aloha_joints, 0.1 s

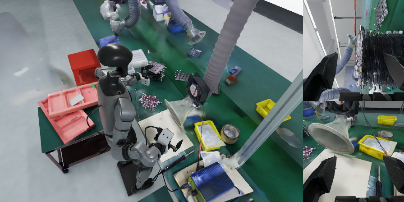R joints 15 -17 -71 -39 24 48 80, 171 -279 162, 89 39 -25, 39 -92 -3, 80. L joints 3 63 -26 -33 34 48 21, 310 247 108, 99 12 -1, -1 1 -100, 79. Camera -109 -632 892, 28 60 -74, 90 -43 0
[0.057, 1.097, -0.449, -0.572, 0.595, 0.841, 0.366, 0.99, 0.262, -0.292, -1.245, -0.685, 0.424, 0.837, 1.389, 1.00]

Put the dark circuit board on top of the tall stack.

[0.160, 1.118, -0.444, -0.664, 0.626, 0.855, 0.403, 1.00, 0.262, -0.292, -1.245, -0.685, 0.424, 0.837, 1.389, 1.00]
